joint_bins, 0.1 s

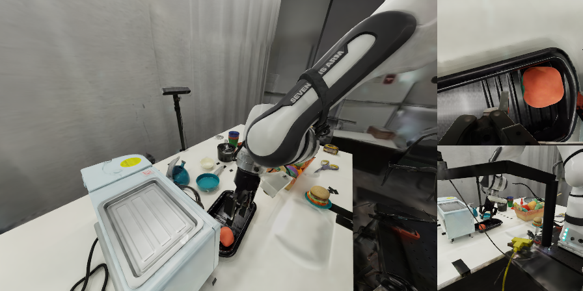R joints 8 32 8 -119 33 151 -9, 553 213 95, -3 34 -94, 7 94 34, 66. Camera 422 469 500, 56 -69 -47, -77 -64 2

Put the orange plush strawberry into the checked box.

128 128 128 128 128 128 128 192
